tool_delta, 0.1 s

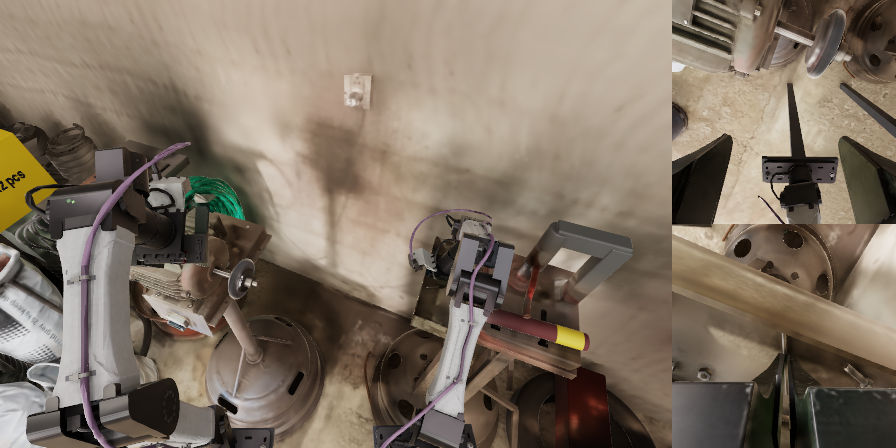R 302 891 518, -35 94 -2, 2 3 100, 3. L -303 515 358, 0 88 47, 100 -1 1, 87. Camera 1823, -2 76 65, 100 2 0

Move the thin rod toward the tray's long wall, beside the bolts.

R502503462481500537497 L500500500
